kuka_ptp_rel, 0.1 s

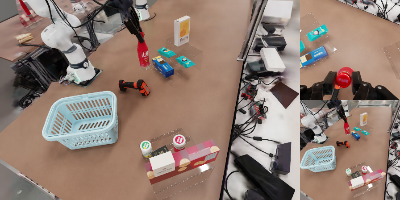R joints 2 -19 -9 -126 9 124 -34, 539 -36 399, 30 13 -94, 41 -91 0, 28. Camera 887 -608 738, -36 56 -75, 90 41 -12

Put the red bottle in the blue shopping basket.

PTP_REL {A1 -0.45, A2 -0.57, A3 -1.24, A4 -0.20, A5 -0.03, A6 -0.65, A7 -1.84}
GRIP(0.0)
